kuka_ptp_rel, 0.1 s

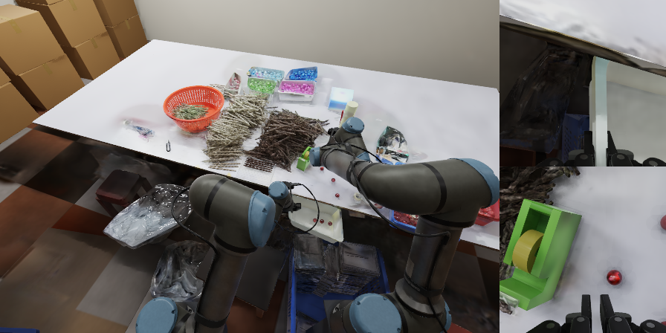R joints -83 -118 -98 -40 98 24, 686 -327 87, 25 14 -96, -26 -95 -20, 12. L joints -118 -132 -109 -10 81 -24, 497 -160 -70, 24 -30 -92, -13 -95 28, 11. Camera -97 31 987, 64 1 -76, -1 -100 -2

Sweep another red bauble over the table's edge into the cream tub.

R: PTP_REL {A1 -0.26, A2 -0.72, A3 0.45, A4 0.24, A5 0.07, A6 -0.26}
R: GRIP(12.2)
L: GRIP(0.0)
